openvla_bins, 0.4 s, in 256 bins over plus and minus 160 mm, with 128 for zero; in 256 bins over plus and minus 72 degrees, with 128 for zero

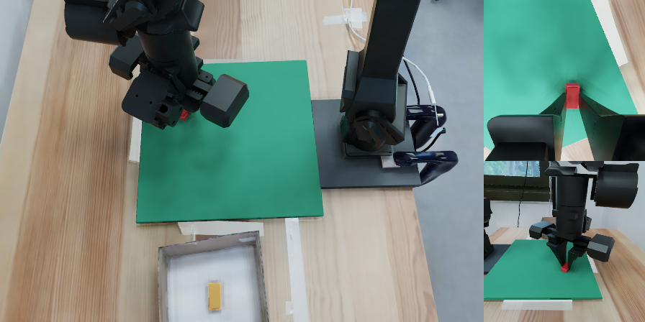R -81 -81 647, 3 40 92, -87 -45 23, 12. Camera 574, -1 -40 -92

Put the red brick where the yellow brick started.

127 126 124 128 128 129 0
